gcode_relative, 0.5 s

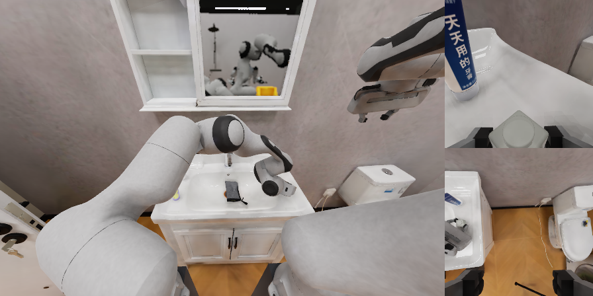R 366 -558 429, 9 -17 -98, -9 -98 16, 60. L 471 -342 -22, 65 -51 -57, -61 -79 1, 44. Camera -98 25 612, 83 -3 -55, -3 -100 0

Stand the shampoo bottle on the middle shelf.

T2 G91 G1 X-0.1 Y0.3 Z0.0 A0.2 B-0.1 C-0.4 S64.4
